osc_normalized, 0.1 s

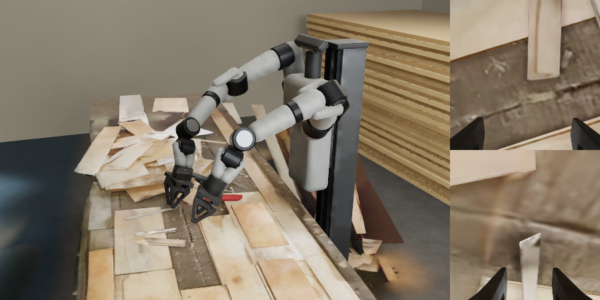R 543 104 22, 34 5 -94, -14 99 0, 28. L 539 371 107, 45 -22 -87, -43 -90 0, 53. Camera 919 1637 781, -32 -88 -34, -94 34 0

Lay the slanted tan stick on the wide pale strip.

[0.003, -0.007, 0.031, -0.004, -0.001, -0.005, 0.36, 0.000, 0.000, 0.000, 0.000, 0.000, 0.000, -0.19]
